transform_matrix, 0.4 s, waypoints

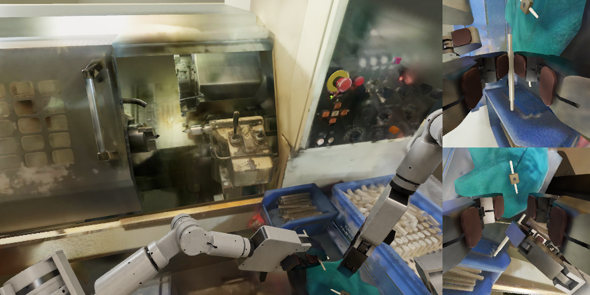R 344 -369 152, -18 18 -97, -66 70 25, 48. L 389 -322 101, 14 -87 -47, -8 46 -88, 18. Base. Camera 58 1 797, 80 0 -60, 0 -100 0
right matrix: -0.726 -0.665 -0.176 0.344 -0.688 0.703 0.180 -0.369 0.004 0.252 -0.968 0.152; gripper: 0.048
left matrix: -0.987 -0.077 0.142 0.389 -0.162 0.461 -0.873 -0.322 0.002 -0.884 -0.467 0.101; gripper: 0.018
base: 0.000 0.000 0.000

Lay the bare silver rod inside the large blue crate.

right matrix: -0.958 -0.274 -0.086 0.419 -0.287 0.928 0.239 -0.342 0.015 0.253 -0.967 0.170; gripper: 0.047
